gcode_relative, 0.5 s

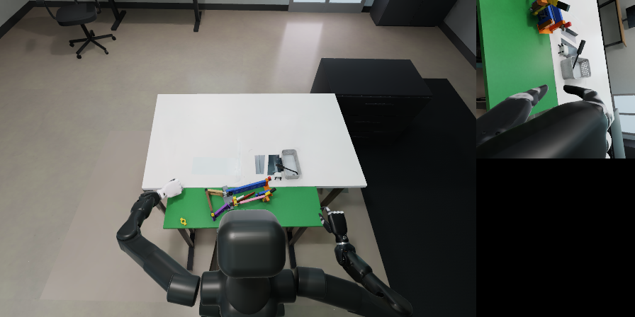R 314 -377 172, 76 39 -52, 61 -14 78, 21, tips 2 92 166, 2 133 185, -10 96 122, -27 101 119, -48 106 117. L 544 358 35, 62 15 -77, 25 -97 0, 21, tips -4 104 163, -3 145 171, 7 110 114, 24 113 115, 42 111 114. Camera -88 40 1249, 56 -3 -83, -4 -100 1

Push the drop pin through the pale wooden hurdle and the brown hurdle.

T1 G91 G1 X0.0 Y0.0 Z0.0 A0.0 B0.0 C0.0 S25.8
T2 G91 G1 X1.1 Y0.5 Z-8.1 A0.0 B0.0 C0.0 S25.9
